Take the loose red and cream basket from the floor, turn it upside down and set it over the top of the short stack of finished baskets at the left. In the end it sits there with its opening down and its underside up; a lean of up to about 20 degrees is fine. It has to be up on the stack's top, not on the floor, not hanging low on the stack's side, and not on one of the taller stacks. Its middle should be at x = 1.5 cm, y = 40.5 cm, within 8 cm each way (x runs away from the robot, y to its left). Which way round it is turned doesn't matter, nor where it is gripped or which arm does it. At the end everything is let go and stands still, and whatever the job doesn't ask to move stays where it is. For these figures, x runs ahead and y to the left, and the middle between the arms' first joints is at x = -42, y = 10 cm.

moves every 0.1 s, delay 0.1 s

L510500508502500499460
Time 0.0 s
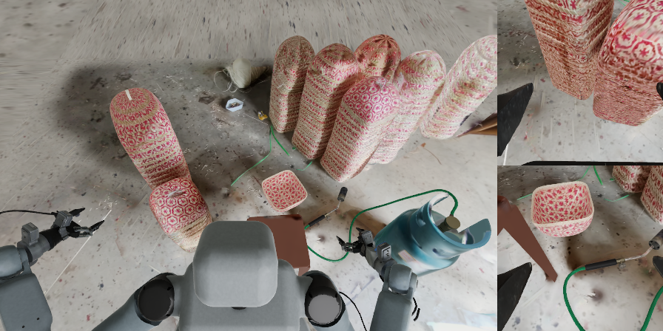C558 R603791353466556575592503539101e584747214 L345747353541550576587504450102e369721225

L520499516504501498460
L537499526506502497460
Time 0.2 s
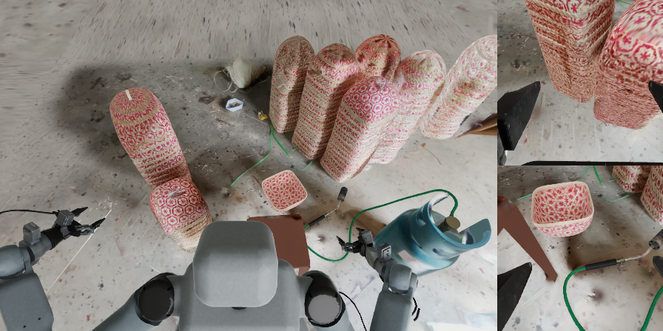C558 R603791353466556575592503539101e584747214 L347747355542548577587504451082e369722225

L546498533508501496478e503509500
L556497537509502495490e502510502
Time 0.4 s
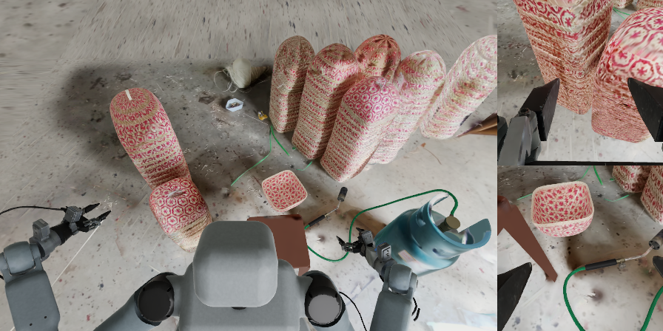C558 R603791353466556575592503539101e584747214 L354746361543543579587504451057e370724225

L560498538508503495500
L562497540508502495500
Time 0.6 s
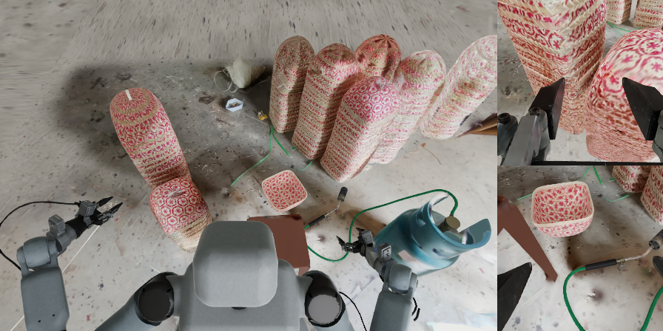C558 R603791353466556575592503539101e584747214 L365746369544537582587504451051e370727226

L563495540508502495500
L565494538507502495500
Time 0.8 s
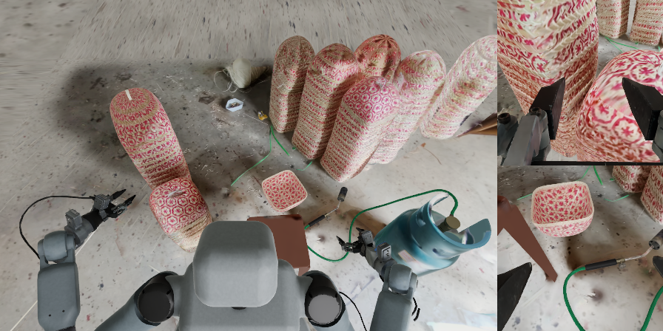C558 R603791353466556575592503539101e584747214 L377745377546530584587504451051e370730228

L564494537506501495500
L566494535505501495500
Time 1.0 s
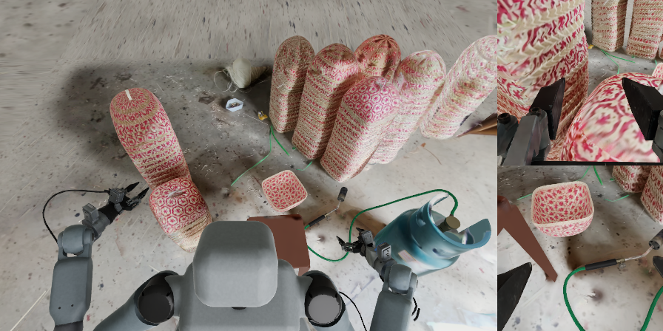C558 R603791353466556575592503539101e584747214 L389744385546525585587503452051e369732232

L567493534504501495500
L568494532502501496500
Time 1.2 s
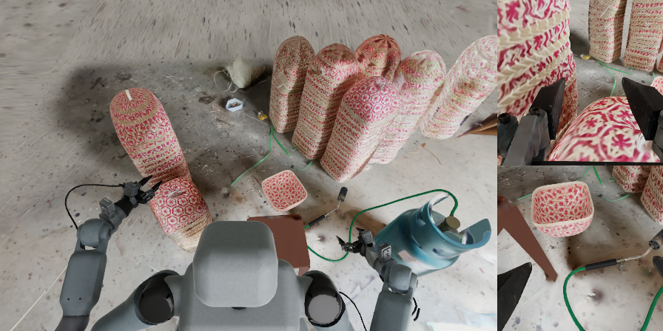C558 R603791353466556575592503539101e584747214 L401743392546520586588501453051e366733237

L568497531502501496500
L565500525501501497500
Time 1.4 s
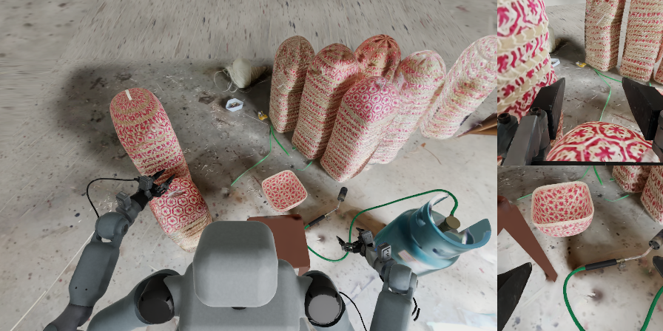C558 R603791353466556575592503539101e584747214 L414742399546517587588499453051e363733245

L561504520500501497500
L557509516500501498500
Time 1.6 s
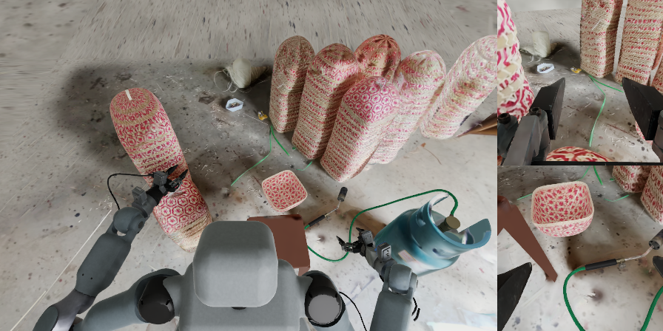C558 R603791353466556575592503539101e584747214 L426742404546515587589497454051e358729255

L552517514498500498500e489489552
L554526513497500499500e511538543
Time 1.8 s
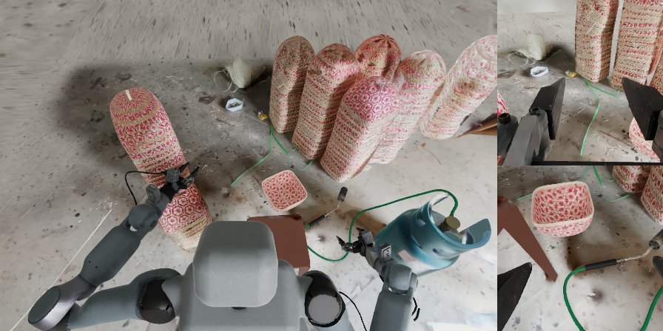C558 R603791353466556575592503539101e584747214 L437744408546515588589496454051e356727266

L557531515498500499500
L559537516498499498500
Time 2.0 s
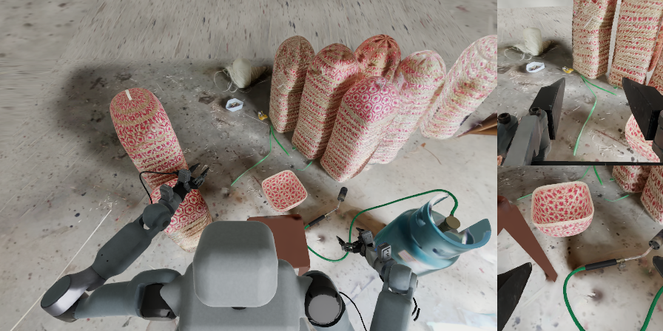C558 R603791353466556575592503539101e584747214 L448750410545517588589495455051e359736274

L553542518498499500500
L550548517496500501500
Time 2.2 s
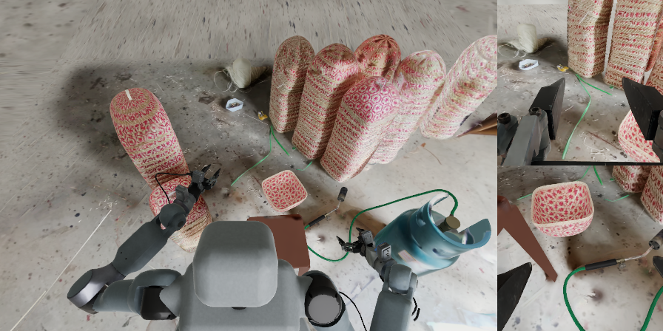C558 R603791353466556575592503539101e584747214 L459758413544517588590494456051e367750281

L545551518496499502500e545544524
L543554519496499503500e546539522
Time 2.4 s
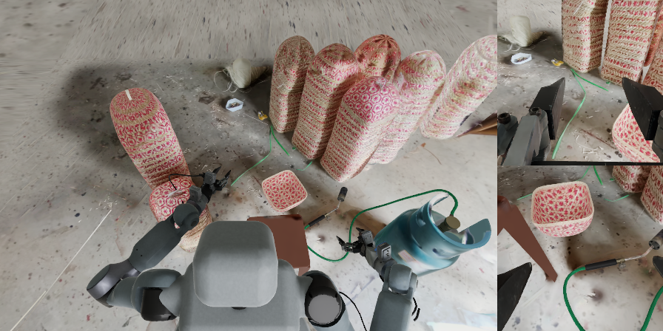C558 R603791353466556575592503539101e584747214 L469767417544520588590495457051e376760286

L542557519494499503500
L538558520494500505500
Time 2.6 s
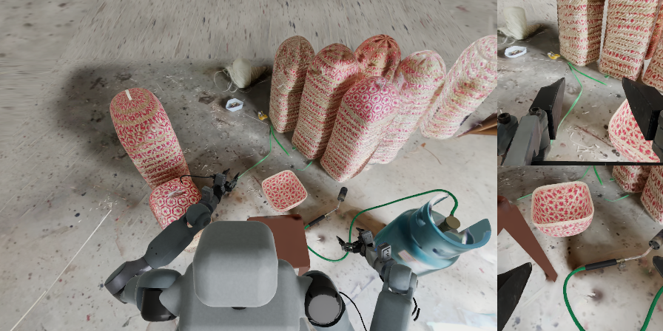C558 R603791353466556575592503539101e584747214 L478778420543523588590495457051e386767290

L537558520495501505500
L534561521494501506500
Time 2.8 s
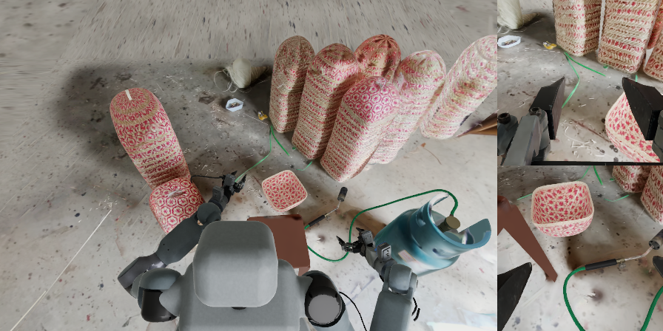C558 R603791353466556575592503539101e584747214 L486789424542527587590497457051e394771295

L533561522494501506500e542514523
L531561524494502506500e542511524
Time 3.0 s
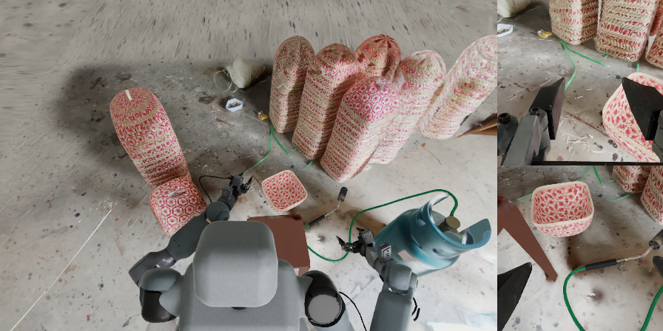C558 R603791353466556575592503539101e584747214 L494801428542532585590499456051e401774300

L529564523493502506500
L522557524494502506500
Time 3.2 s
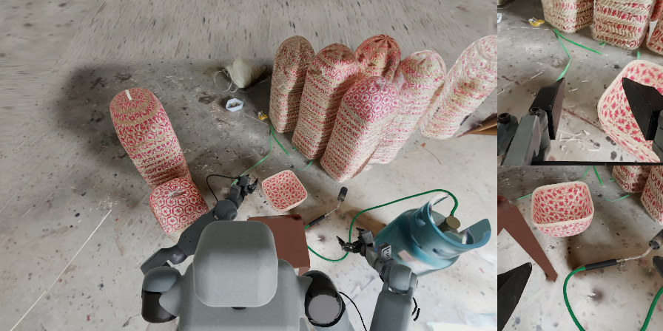C558 R603791353466556575592503539101e584747214 L501813433542537583589500455051e410776305

L518550522495503505500
L511540519496502504500
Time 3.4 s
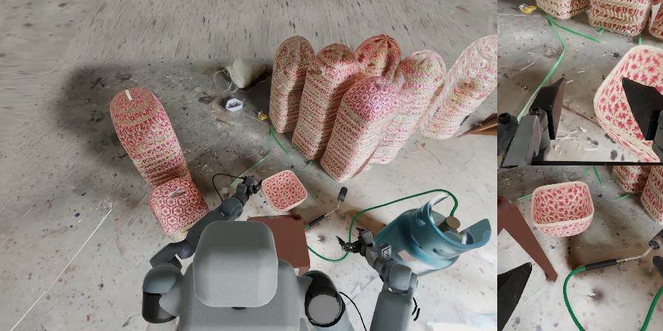C558 R603791353466556575592503539101e584747214 L507823437542542580588502453051e417776310

L508533515496502503500
L506522510498501502500
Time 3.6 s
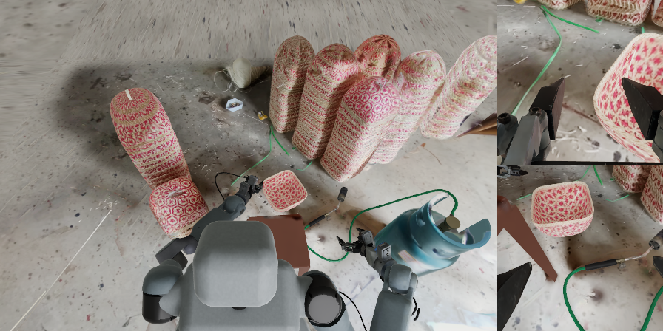C558 R603791353466556575592503539101e584747214 L509831440543545579587502451051e422775315

L502513507499501502500
L501507502
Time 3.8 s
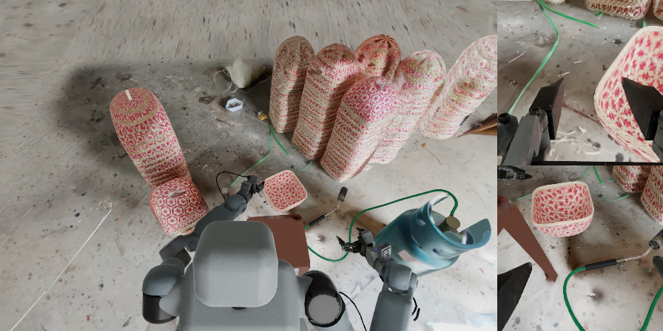C558 R603791353466556575592503539101e584747214 L510834442543546578587503450051e424774317

L500502502
hold
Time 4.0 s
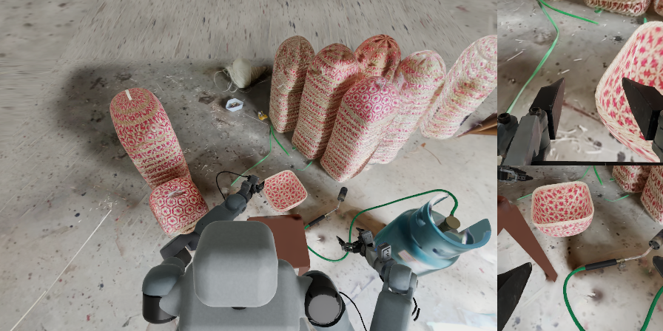C558 R603791353466556575592503539101e584747214 L510835443543547577587503450051e425774318

hold
L502499500
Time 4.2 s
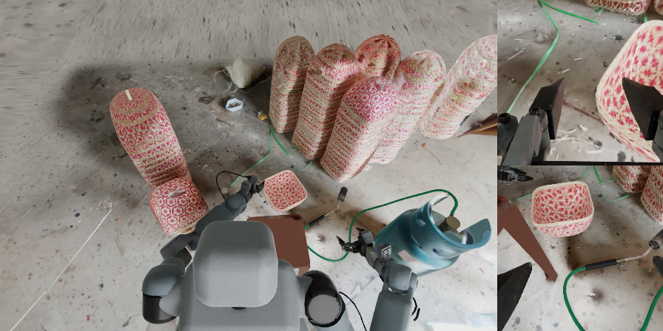C558 R603791353466556575592503539101e584747214 L510836443543547577587503450051e425774318

L502499500
hold
hold
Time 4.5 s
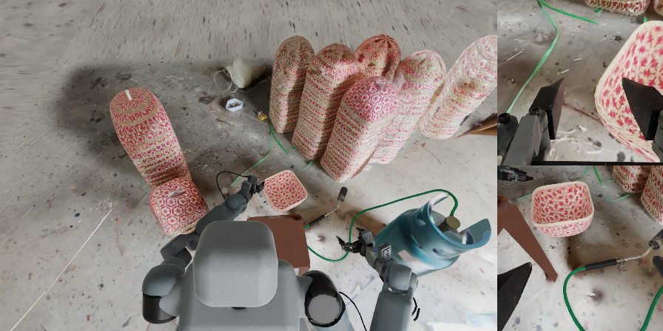C558 R603791353466556575592503539101e584747214 L511835443543547577587503450051e425774318

hold
L504505503
L507511507
L509521509
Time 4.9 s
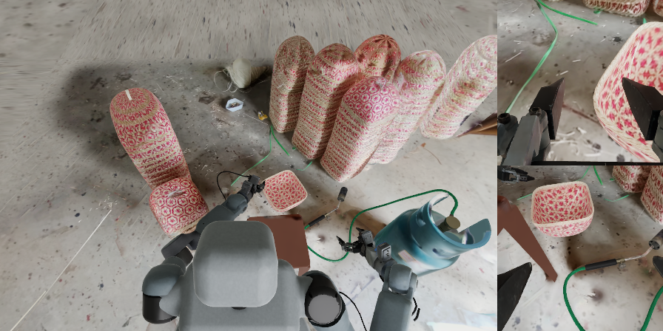C558 R603791353466556575592503539101e584747214 L512836443543546577586503450051e427774319

L508528511
L506532510499499501495
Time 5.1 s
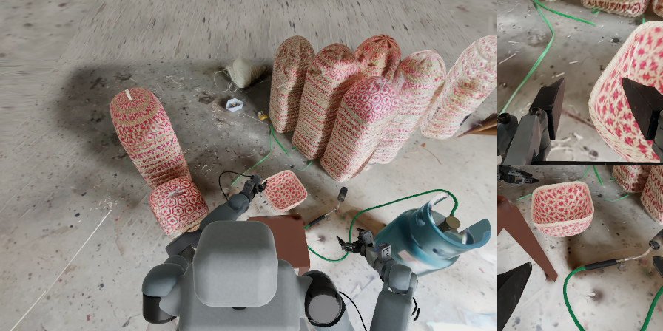C558 R603791353466556575592503539101e584747214 L515840446544546577586503449051e431773321

L503532510499499502495
L500528507499499502482e520489516
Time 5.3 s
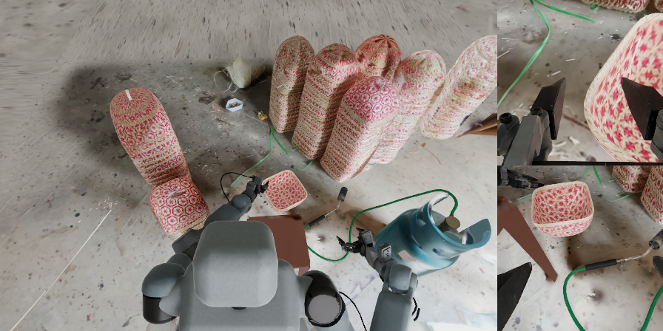C558 R603791353466556575592503539101e584747214 L517846448544546577586503450048e437772323

L497522505499499501484e507481524
L495514503500500502472
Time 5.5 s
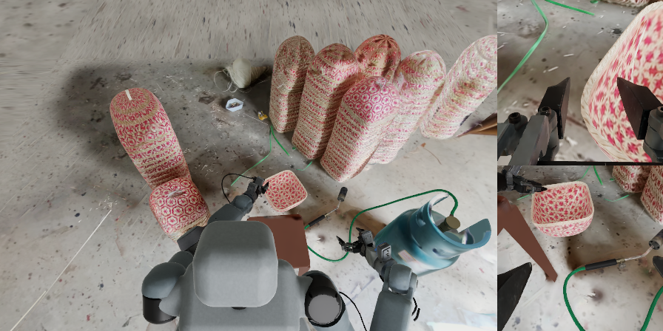C558 R603791353466556575592503539101e584747214 L518850449543546577587501451038e441769327

L496508503501501503480
L499504501500500501474
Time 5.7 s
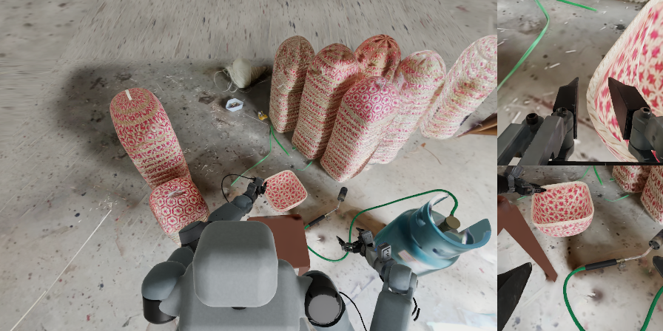C558 R603791353466556575592503539101e584747214 L518853449543546577587502451021e441766331

L498502501501501503483
L498502500500500501486
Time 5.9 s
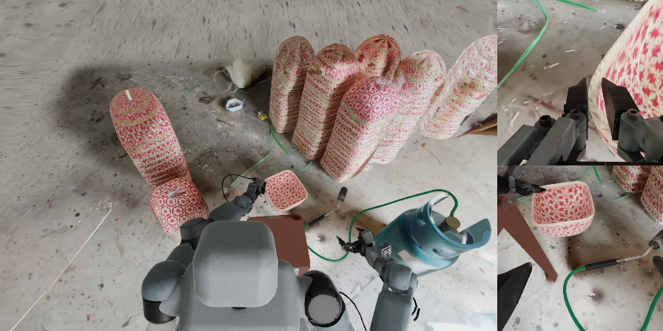C558 R603791353466556575592503539101e584747214 L518853449543546577587503450014e441764333

L497502500500500501487
L497502500500499500487
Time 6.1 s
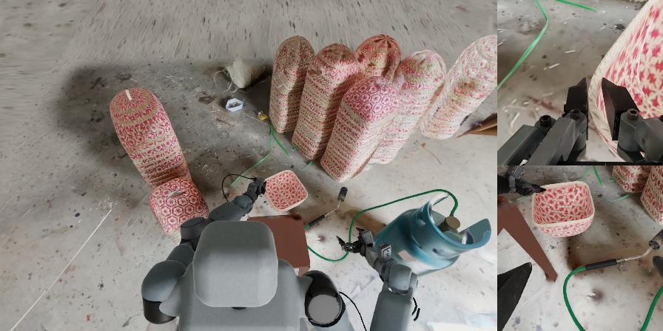C558 R603791353466556575592503539101e584747214 L518853450543546577586503450014e441763334

L497497499
L498490499
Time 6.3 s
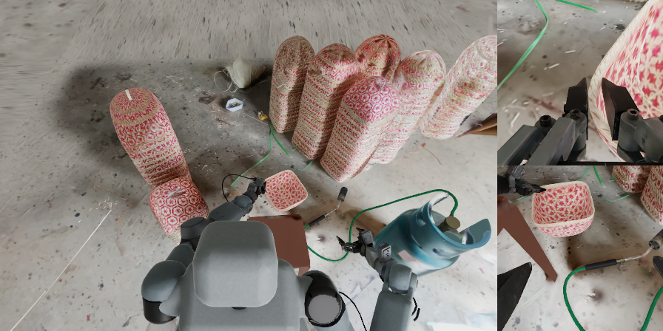C558 R603791353466556575592503539101e584747214 L518853450543546578587503450014e441763334

L500480499
L504471500
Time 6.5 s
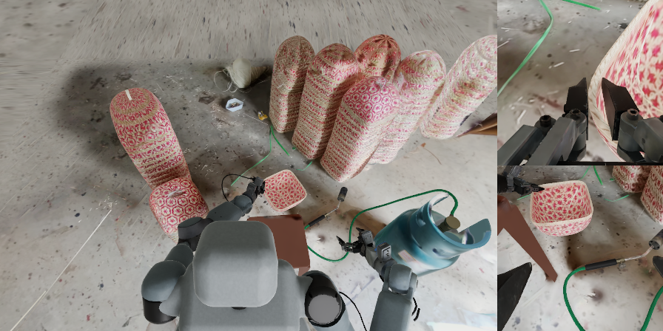C558 R603791353466556575592503539101e584747214 L516851449541547578587504451014e437763334

L506470502
L506475501
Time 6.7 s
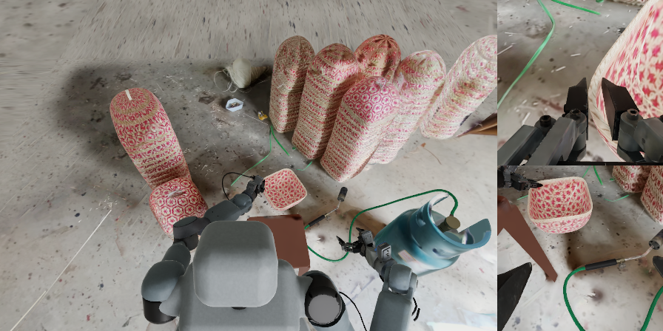C558 R603791353466556575592503539101e584747214 L516846449541547578587504451014e433763334

L504486500
L502494501
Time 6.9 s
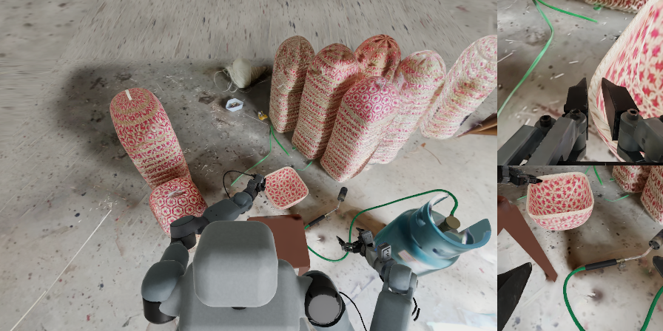C558 R603791353466556575592503539101e584747214 L517842449542547578587504451014e431762335

L501497501
L500498501
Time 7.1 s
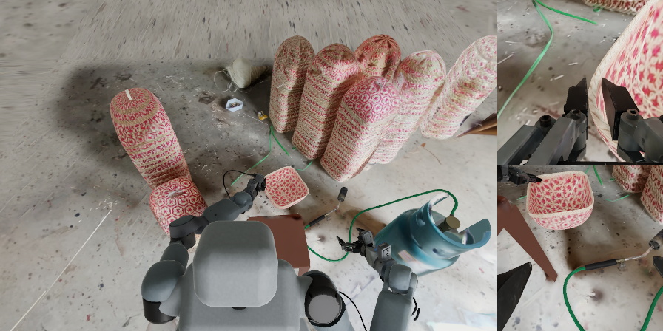C558 R603791353466556575592503539101e584747214 L517842449542547578587504451014e431762335

L501498501
L501498501
L500498501
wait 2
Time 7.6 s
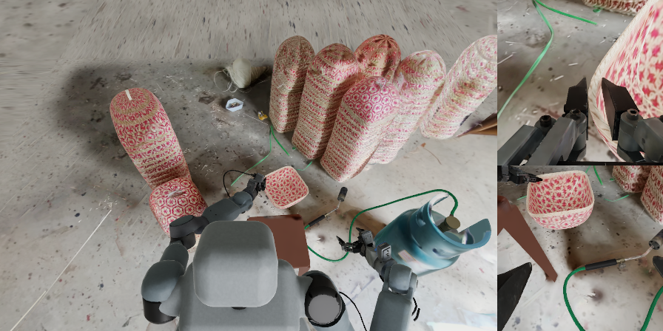C558 R603791353466556575592503539101e584747214 L517842449542547578587503451014e431762335

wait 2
L500491496500499498490
L500482492500498497490
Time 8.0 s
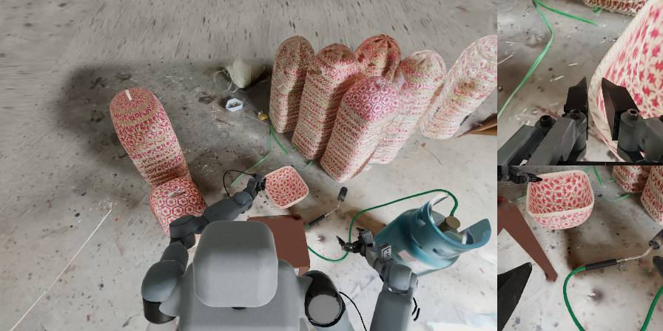C558 R603791353466556575592503539101e584747214 L517841449542546578587503451014e430762335

L499468485501497494490
L499457480501496491490
